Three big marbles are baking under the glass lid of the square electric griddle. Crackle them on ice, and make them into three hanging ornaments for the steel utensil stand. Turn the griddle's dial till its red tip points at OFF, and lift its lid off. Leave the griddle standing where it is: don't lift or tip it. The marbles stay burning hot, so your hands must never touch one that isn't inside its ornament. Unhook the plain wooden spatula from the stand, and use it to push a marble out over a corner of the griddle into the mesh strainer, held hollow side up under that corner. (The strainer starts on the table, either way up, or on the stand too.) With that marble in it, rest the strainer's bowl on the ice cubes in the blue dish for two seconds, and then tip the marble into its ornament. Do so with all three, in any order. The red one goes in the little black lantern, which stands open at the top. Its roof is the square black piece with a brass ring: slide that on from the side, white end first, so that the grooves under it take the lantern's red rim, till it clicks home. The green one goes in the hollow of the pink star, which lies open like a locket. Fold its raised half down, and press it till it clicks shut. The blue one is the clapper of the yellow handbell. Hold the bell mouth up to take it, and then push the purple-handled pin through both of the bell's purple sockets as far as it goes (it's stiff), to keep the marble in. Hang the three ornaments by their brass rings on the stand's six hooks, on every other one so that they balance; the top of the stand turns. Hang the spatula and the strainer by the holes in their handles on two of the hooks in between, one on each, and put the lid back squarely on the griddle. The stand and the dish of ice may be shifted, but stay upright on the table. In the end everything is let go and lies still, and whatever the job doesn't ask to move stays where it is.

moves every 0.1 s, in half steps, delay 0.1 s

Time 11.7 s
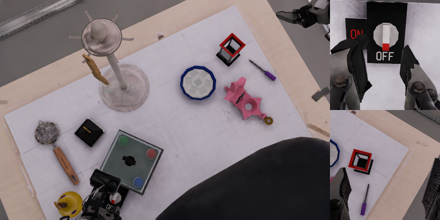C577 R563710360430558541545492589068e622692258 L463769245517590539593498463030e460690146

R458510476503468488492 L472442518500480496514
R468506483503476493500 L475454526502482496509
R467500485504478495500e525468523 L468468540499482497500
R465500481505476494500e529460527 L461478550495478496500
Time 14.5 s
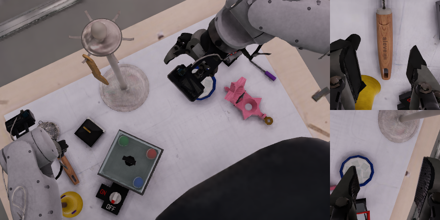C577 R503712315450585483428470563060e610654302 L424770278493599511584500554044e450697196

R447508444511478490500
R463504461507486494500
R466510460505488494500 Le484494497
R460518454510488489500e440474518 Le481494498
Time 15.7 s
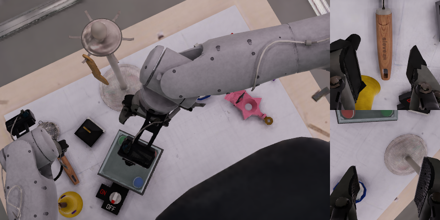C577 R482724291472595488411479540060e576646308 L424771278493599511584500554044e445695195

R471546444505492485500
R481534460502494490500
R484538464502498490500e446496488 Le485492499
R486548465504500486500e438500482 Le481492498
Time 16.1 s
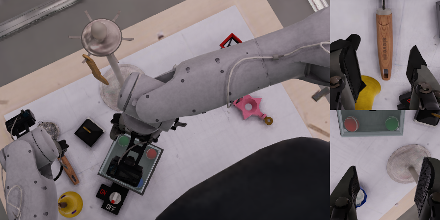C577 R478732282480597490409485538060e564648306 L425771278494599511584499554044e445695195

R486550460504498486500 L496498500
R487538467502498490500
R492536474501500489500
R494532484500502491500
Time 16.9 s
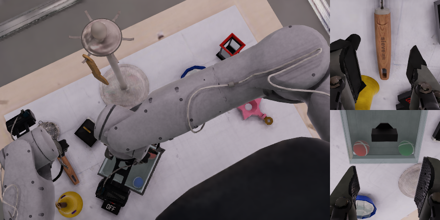C577 R476745274493599492408497539060e550651300 L424771278494599511584500554044e441693195

R497512496500502496500
R498516495
R498516495500502496500
R501512494 Le485492499
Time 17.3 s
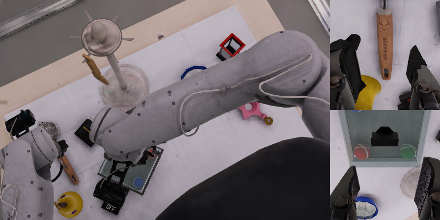C577 R475747273496600492408499540060e547651298 L424771278493599511584500554044e440693194

R500504496e489492495 Le485492499
Re492490498
hold
hold
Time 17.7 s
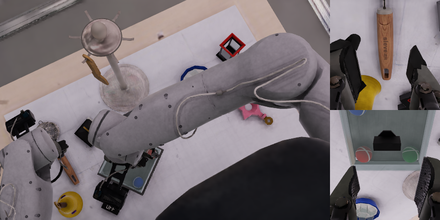C577 R475748273496600492408500540060e546651297 L424771278493599510584500554044e439692195

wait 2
R502520501 L499518502
R504538502501502498500 L497538501
R506546501 L501548498499498497500
R504540497 L502542496
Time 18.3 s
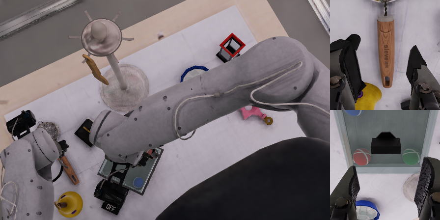C577 R475753273497600493409500541060e545653296 L424777278493599511584500554044e440692196

R504534497500502500500 L500532500
R504520497 L500518500
R502516496 L501514503
R499518497 L501516503
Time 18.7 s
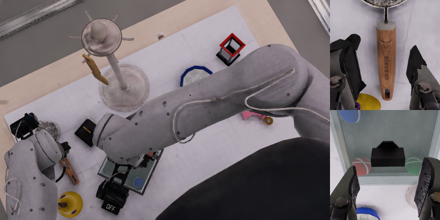C577 R475758273496600493409500542060e545657295 L424781278494599511584499555044e442693198

R502520496 L500516500
R502518496 L500516500
R501516498e492500494 L499516502
R499516497e490498493 L502516501
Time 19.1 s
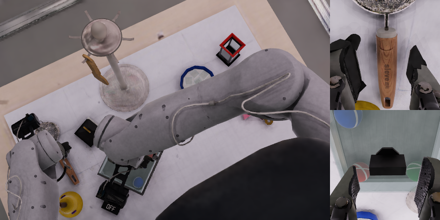C577 R476762272496600492409500542060e544658294 L423784278494599511584499555044e442693199

R500512500 L502512501
R500506500 L502506501
hold
hold
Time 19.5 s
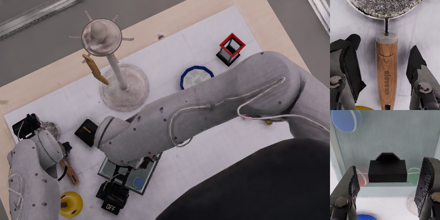C577 R475763273497600493409500542060e543658293 L423786279494599511584499555044e443693200

hold
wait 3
R500500500500500500464 L500500500500500500466
R500500500500500500464 L500500500500500500466
R500500500500500500476 L500500500500500500477
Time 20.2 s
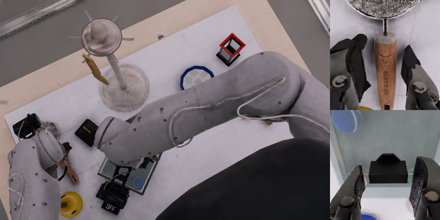C577 R476763272497600493409500542044e543658293 L423786279494599511584499555027e443693200

R500500500500500500486 L500500500500500500489
R500500500500500500486 L500500500500500500489
R500500500500500500486 L500500500500500500489
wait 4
R500476500 L500478500
R500454500 L500454500
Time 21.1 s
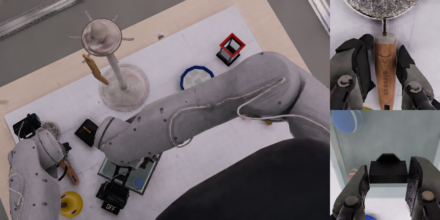C577 R476762272497600493409500542039e543657294 L424784279494599510584499555022e442693199

R499436502499502502490 L497438501
R500432504499506502490 L496436498
R527446499497514501490 L496462498
R551460495497518501490 L496488498
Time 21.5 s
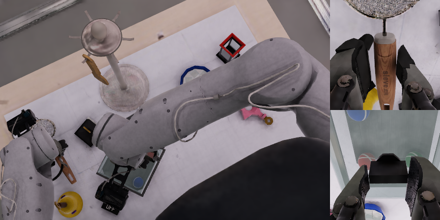C577 R478751272496600492412500547039e547651298 L423773280494599511584499554022e440692197

R565472493498518499490 L501500494
R567482494498518499490 L500500496
R570490493497518501490e569506526
R576496494498516499490e573512523 Le487492500
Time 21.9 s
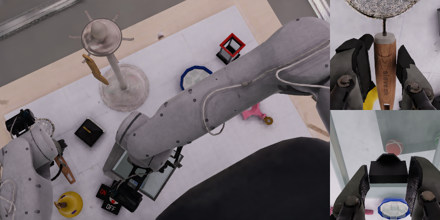C577 R491748270495600492418501558039e558649304 L424773279494599511584499554022e439692196

R552498493496510498490 Le484490501
R550502493498510499490
R560508495499514502490
R577512492498514499490
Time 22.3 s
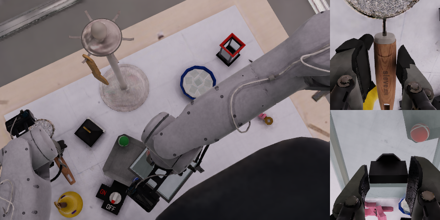C577 R502748269495600492424501565039e568650306 L424773279494599511584499555022e437691196

R554508494498510499490
R551512495498510499490
R559518497500512500490
R574524493499512497490e570522498
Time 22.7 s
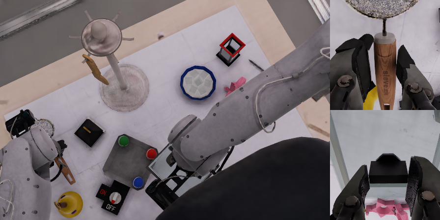C577 R514752268494600492430501571039e578652307 L423773279494599511584499555022e437691196

R549516494498508499490e550518497 Le488492501
R547522494498510499490 Le488492503
R552530498502510501490
R569540495501512498490
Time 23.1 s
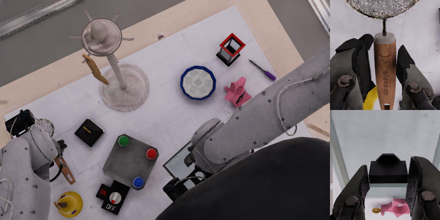C577 R524757268494600494434501575039e587655307 L423773279494599511584499555022e436690196

R547526494498508499490
R536528495498506499490
R529534498502508501490
R537540497501508498490e528526487
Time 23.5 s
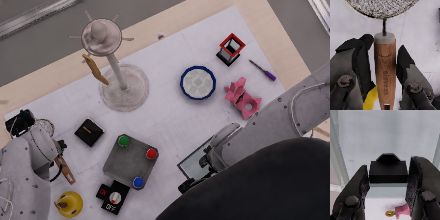C577 R532763268493600494439500579039e593657305 L423773279494599511584499555022e435690196

R529532496500506500490e526522488
R520524496 Le490492502
R512520499 Le488492503
R506518501501502498490
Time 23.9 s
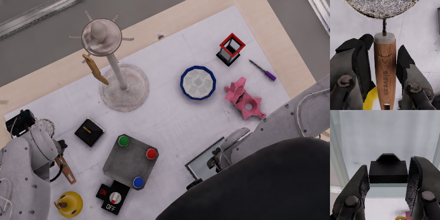C577 R537769267493600495441500581039e596661304 L424773279494599511584499555022e435689196

R502516501
R500514500
R500514500
R500514500500502500490
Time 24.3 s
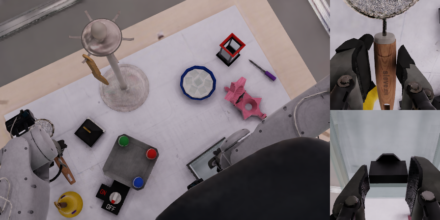C577 R537772267494600495442500581039e596662303 L423773279494599511584499555022e434689196

R499512497
R499506497
hold
hold
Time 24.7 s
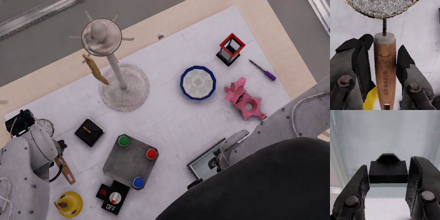C577 R537774267494600495442500582039e595663303 L423773279494599511584499555022e434689196

hold
R497504501
R497508501
R499512502
R500512500
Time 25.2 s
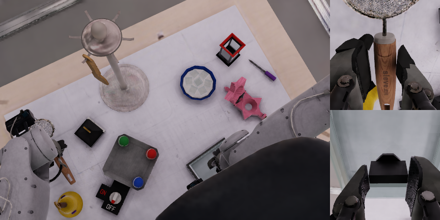C577 R537775267493600495442500582039e595664303 L423773279494599511584499555022e434689196

R500512500
R500500500
R500500500
hold
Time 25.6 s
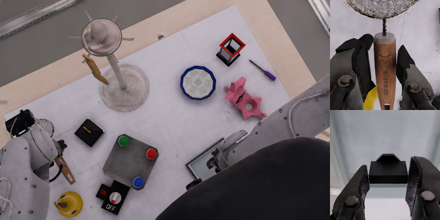C577 R536776267493600495442500582039e594664302 L423773279494599511584499555022e434689196

hold
R502500501500500500522
R502500501500500500522
R502500501500500500517
hold
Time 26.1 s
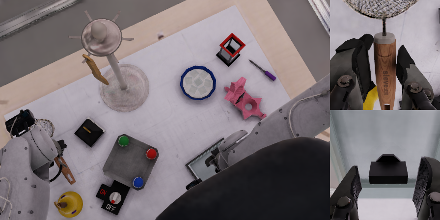C577 R536776267493600495442500582059e595664303 L423773279494599511584499555022e434689196

hold
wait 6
R502476501 L521484503502502490490
R504450502 L541470506507504481490
R502438505500500504500 L558456508512506475490
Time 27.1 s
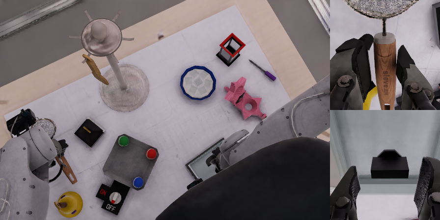C577 R537771267494600495442500581059e597662303 L428770280501599513584492553022e434689194

R499438506500500509500 L566454505513508468490
R497452512501500521484 L567456503514508467490
R491464515501500531484e578478479 L559458501512506470490
R501482512500502520490e560490480 L541474497507504481490e489494481
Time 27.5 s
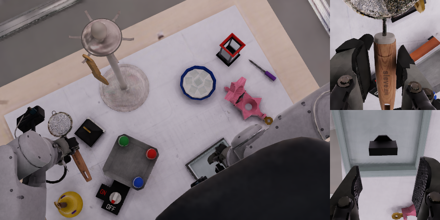C577 R535761269479598495441491580046e606656302 L441761281524595522583469547022e433689190

R497484512500502520500 L541474497509504480490e489494481
R483478512501500531500 L552468498512504475490
R495486511500502522500 L540474499509502480490
R494486513501502521500 L541476497509502480490
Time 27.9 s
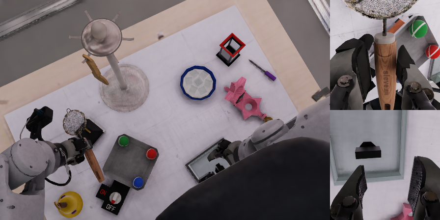C577 R533758271463593496444481580045e617654298 L450756281538589527578454543022e433689186

R480480515502500529500 L556466498513504473490
R490486511501502521500 L543476498508502479490e498498486
R492488512502504519500 L543476498509502480490e498498486
R480480510504502529500 L555468497512504475490
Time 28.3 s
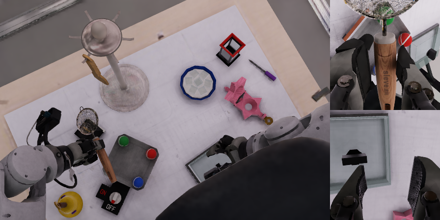C577 R529754273447584497448470580045e623652295 L459750281552579532570439537021e434690182

R489488508501502521500 L544476496509502480490
R492490507501502521500 L543476498509500480490
R480480510505502531500 L555466500513500473490
R491490505502502519500 L540476499509500480490
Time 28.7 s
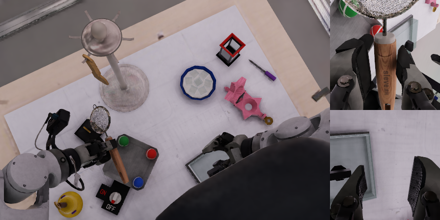C577 R524749275430571500456457579045e626652292 L470743281565566537559425530021e436691179

R494490504502502519500 L539476501512500479490
R479478508505502531500 L552462502517500473490e517508484
R480478506508502535500 L561458502517500468490e523512484
R480478504509502533500e504524486 L556460502517500468490
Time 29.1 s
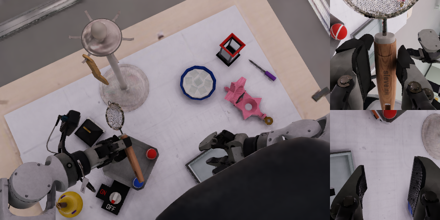C577 R520744277417555503467446578044e628654291 L480736281575549543545413522021e441694176

R480478500509502533500e501528489 L550458511520498467490
R481478502508504535500 L544458514519496469490
R481480498509504533500 L538456518518496471490
R479478497511504534500 L535456519519496474490
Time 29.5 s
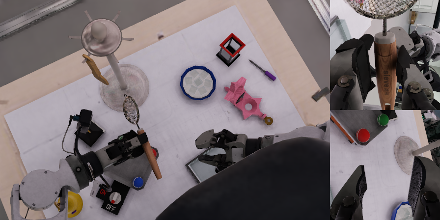C577 R516738278406532509484434574044e626659289 L490727284583525549524403509021e446696176

R480478495513502533500 L518476513511498485490
R482480496516502532500 L505496503
R482480496516502532500
R485482495517502530500e488554474
